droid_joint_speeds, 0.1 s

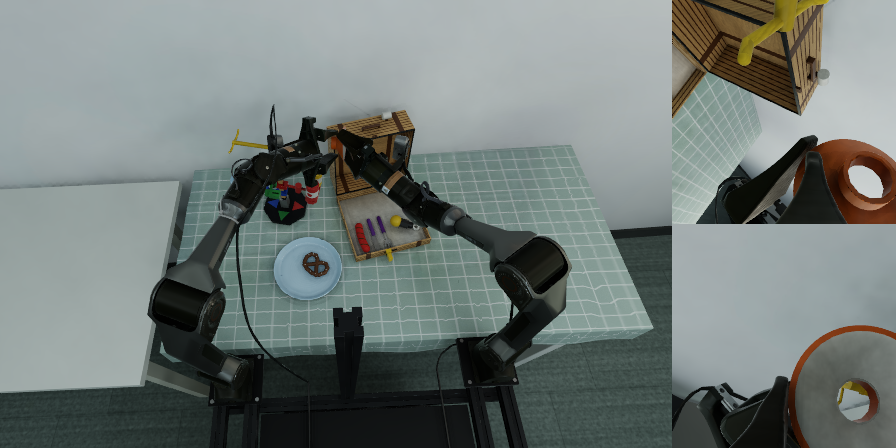R joints 33 98 -61 -18 -41 89, 411 7 334, 74 66 14, 24 -7 -97, 75. L joints -22 93 -85 -44 31 -62, 415 37 334, 64 -65 -42, 51 -5 86, 46. Camera -155 49 981, 50 -1 -87, -7 -100 -2

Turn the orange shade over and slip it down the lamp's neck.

[0.00, 0.00, 0.00, 0.00, 0.00, 0.00, 0.66, 0.00, 0.00, 0.00, 0.00, 0.00, 0.00, 0.54]
